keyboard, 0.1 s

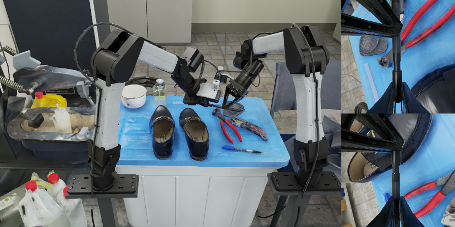R 204 595 907, -57 75 -34, 35 60 72, 9. L 133 599 928, 56 79 26, -34 50 -79, 10. Camera 702, 0 57 82, 100 0 0

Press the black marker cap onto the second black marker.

R> s1 x9 L> d3 s1 x10
